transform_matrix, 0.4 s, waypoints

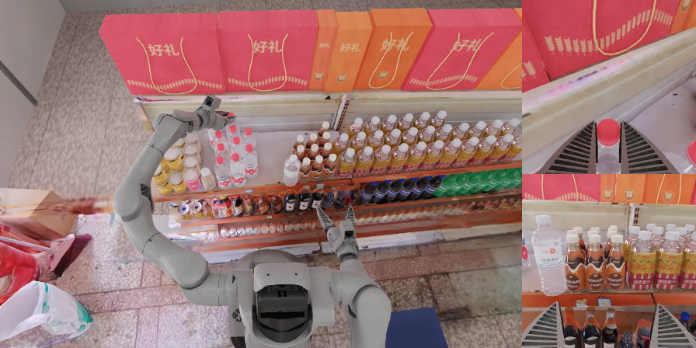R 359 -249 111, 94 3 -34, 3 -100 1, 119. L 752 175 218, 63 -44 -64, -57 -82 0, 30. Camera -140 42 1267, 50 0 -87, -1 -100 -1
right matrix: 0.342 0.032 0.939 0.359 0.018 -0.999 0.027 -0.249 0.940 0.008 -0.342 0.111; gripper: 0.119
left matrix: 0.530 -0.573 0.625 0.752 -0.367 -0.820 -0.440 0.175 0.765 0.004 -0.644 0.218; gripper: 0.030

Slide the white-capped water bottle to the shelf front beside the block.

right gripper: 0.120
left matrix: 0.528 -0.572 0.627 0.752 -0.365 -0.820 -0.441 0.174 0.767 0.004 -0.642 0.215; gripper: 0.046
